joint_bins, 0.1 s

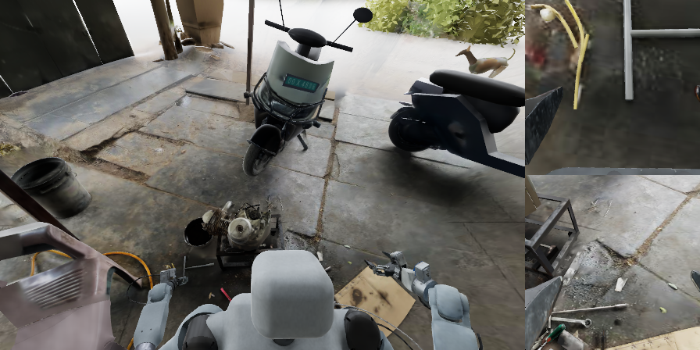R joints -134 52 109 122 52 -33 -51, 297 -457 525, 76 29 -58, 36 -93 1, 101. L joints 87 -45 -37 -80 -46 30 5, 365 548 85, 53 7 -84, 15 -99 1, 101. Camera -104 64 1456, 70 -2 -71, -2 -100 1

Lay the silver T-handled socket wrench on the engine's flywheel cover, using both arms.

128 128 128 128 128 128 128 255 127 127 129 130 129 125 128 221
